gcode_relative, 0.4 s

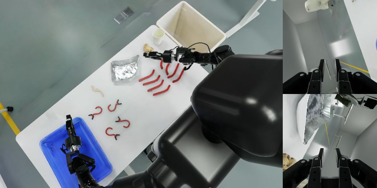R 474 -202 134, 79 54 -28, 4 40 91, 29. L 463 369 178, 90 -37 -22, -11 30 -95, 23. Camera 112 169 1121, 19 -18 -96, -67 -74 0

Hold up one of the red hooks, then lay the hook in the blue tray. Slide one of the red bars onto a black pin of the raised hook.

T1 G91 G1 X-34.4 Y3.9 Z-17.1 A-11.1 B1.0 C11.8 S28.8
T2 G91 G1 X-23.4 Y-17.0 Z-18.4 A12.0 B5.0 C-9.2 S22.3
